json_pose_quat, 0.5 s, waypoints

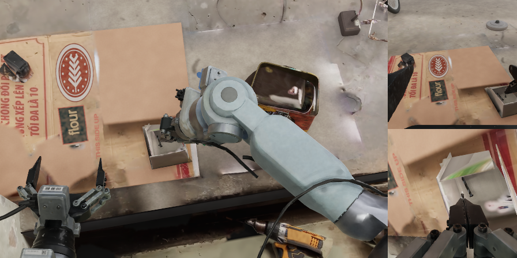R 509 66 60, 19 41 -89, -23 -86 -45, 2. L 418 223 263, 95 -13 -28, -15 -99 -4, 101. Camera 108 53 1078, 38 -5 -92, -14 -99 0
{"right": {"position": [0.509, 0.066, 0.060], "rotation": [0.222, -0.963, 0.136, -0.069], "gripper": 0.002}, "left": {"position": [0.418, 0.223, 0.263], "rotation": [0.028, 0.795, -0.071, 0.601], "gripper": 0.101}}

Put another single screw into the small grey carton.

{"right": {"position": [0.511, 0.061, 0.048], "rotation": [0.215, -0.964, 0.136, -0.071], "gripper": 0.014}}
